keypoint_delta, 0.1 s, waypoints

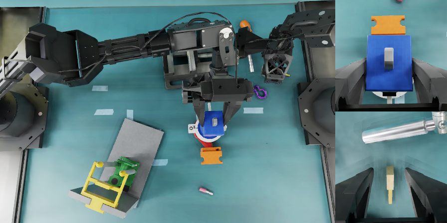R 297 655 283, 16 99 -3, 20 0 98, 34. L 100 545 99, 1 70 -71, -100 0 -1, 46. Camera 673, -2 97 23, 100 2 0

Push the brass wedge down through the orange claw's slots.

R502503500501500505499500496 L500507496506499503480502501
